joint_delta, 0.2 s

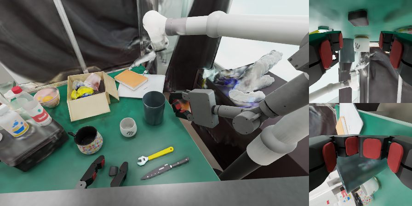R joints 5 93 -71 -87 -26 41 -98, 721 -137 106, 64 55 -54, -49 -25 -84, 0. L joints -37 -68 146 -106 124 49 69, 401 177 44, 89 -29 -35, 32 95 3, 106. Torso joints 579. Base. Head -3 48. Camera 135 -5 765, 67 -4 -74, -5 -100 0

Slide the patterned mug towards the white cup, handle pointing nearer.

L480501501468470466506499 B500500501 E500500
